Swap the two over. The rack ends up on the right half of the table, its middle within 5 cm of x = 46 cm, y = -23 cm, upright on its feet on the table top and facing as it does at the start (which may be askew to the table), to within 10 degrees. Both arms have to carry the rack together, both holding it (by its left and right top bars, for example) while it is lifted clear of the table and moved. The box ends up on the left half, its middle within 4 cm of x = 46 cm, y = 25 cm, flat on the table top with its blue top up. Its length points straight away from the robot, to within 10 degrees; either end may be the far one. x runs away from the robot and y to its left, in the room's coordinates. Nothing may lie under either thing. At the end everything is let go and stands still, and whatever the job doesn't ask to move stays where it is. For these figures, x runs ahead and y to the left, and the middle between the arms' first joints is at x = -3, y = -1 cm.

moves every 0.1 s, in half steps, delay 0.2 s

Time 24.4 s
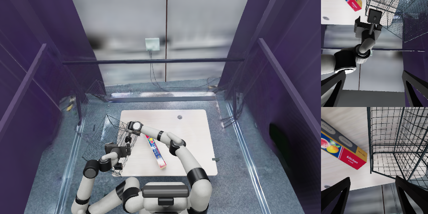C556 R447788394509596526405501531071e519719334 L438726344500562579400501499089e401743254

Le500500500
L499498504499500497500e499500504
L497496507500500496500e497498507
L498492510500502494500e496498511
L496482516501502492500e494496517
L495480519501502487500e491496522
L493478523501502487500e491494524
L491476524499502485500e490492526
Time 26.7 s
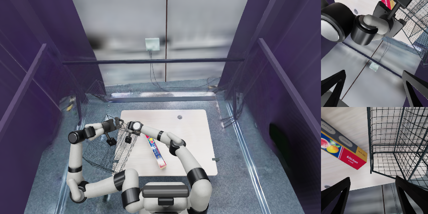C556 R447788394509596526405501531071e519719334 L430721374540570559415553494089e394731280

L485502539483492489500e500454528
L482504536481492493500e501452524
L480508531481490495500e502450522
L475510527481488495500e502450516
L473514520480488497500e504450512
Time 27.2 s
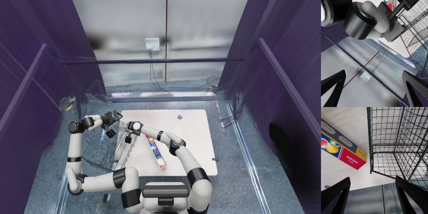C556 R447788394509596526405501531071e519719334 L427726383546576546422560479089e393721287

L468520516479486498500e505452508
L467518509480484501500e507452505
L463520503480482501500e506450500
L457524494480482503500e508452497
L451526488479482505500e508454495
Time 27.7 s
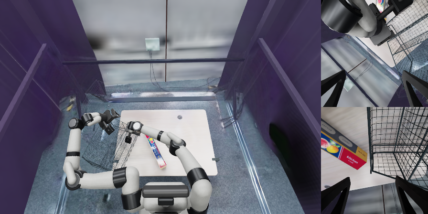C556 R447788394509596526405501531071e519719334 L420735386545583533428555459089e395711290

L447522482481482506500e510454491
L443522476483480506500e509456486
L441520469482478508500e509458482
L440520462482478508500e510460480
L437520457484480509500e510464480
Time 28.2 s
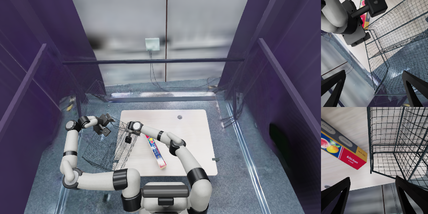C556 R447788394509596526405501531071e519719334 L408748379538590520435541436089e397701288

L435520452484478509500e510466478
L436516450486478510500e511468476
L436512448486480510500e509470476
L437508446488480510500e509474476
L440510443488480510500e510476474
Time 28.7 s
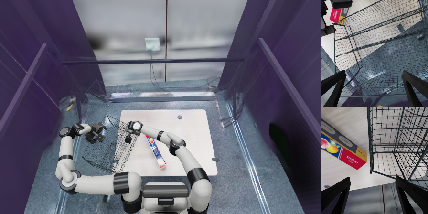C556 R447788394509596526405501531071e519719334 L394757365530595509445525420089e399693283

L442510439488480510500e508478473
L445504443490482509500e507480475
L446504445490482509500e507484475
L451502449493484508500e506486479
L457504449493486508500e508488479
